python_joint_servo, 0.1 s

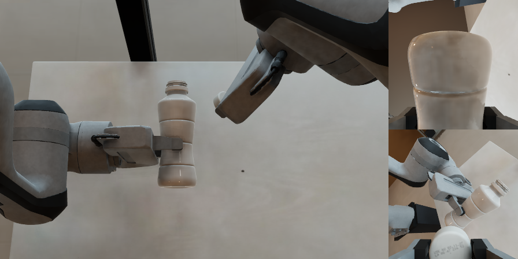R joints -15 4 29 -133 42 116 -26, 426 -35 284, -32 57 -76, 76 -33 -57, 37. L joints 6 37 -6 -135 -88 93 -44, 405 45 135, 1 -100 -1, 16 1 -99, 53. Camera 143 14 915, 35 0 -94, 0 -100 0
right.servo_j([-0.267, 0.072, 0.515, -2.317, 0.738, 2.030, -0.455])
right.gripper.move(0.037)
left.servo_j([0.106, 0.649, -0.098, -2.355, -1.535, 1.630, -0.760])
left.gripper.move(0.053)

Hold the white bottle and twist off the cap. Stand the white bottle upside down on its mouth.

right.servo_j([-0.300, 0.116, 0.487, -2.299, 0.824, 1.957, -0.456])
right.gripper.move(0.000)
left.servo_j([0.108, 0.650, -0.099, -2.350, -1.534, 1.623, -1.201])
left.gripper.move(0.012)
